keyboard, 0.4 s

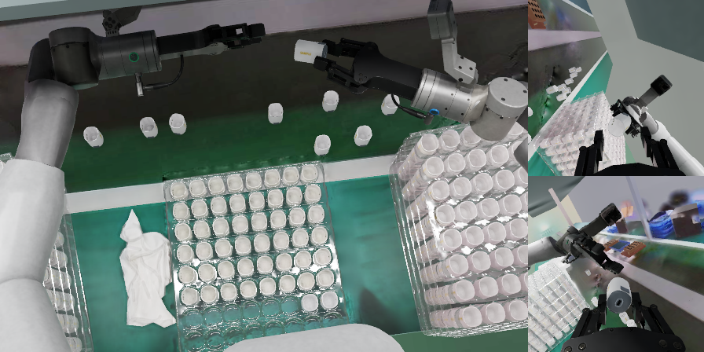R 89 804 400, -94 1 34, 32 36 88, 30. L -13 792 427, 98 5 19, 10 -95 -30, 46. Camera 1160, 0 96 26, 100 0 0

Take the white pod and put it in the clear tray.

R> a10 f39 s38 k4 e2 l9 x10 L> a34 f27 s6 i6 e4 j8
